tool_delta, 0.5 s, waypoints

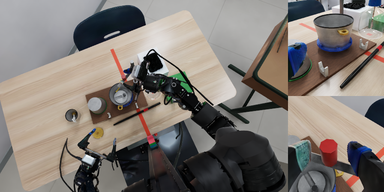R -80 549 190, -92 26 29, 30 0 95, 39. L -171 641 -43, 41 -7 91, 91 4 -41, 93. Camera 770, 0 98 20, 100 0 0

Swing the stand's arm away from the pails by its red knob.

R499500503500500500461
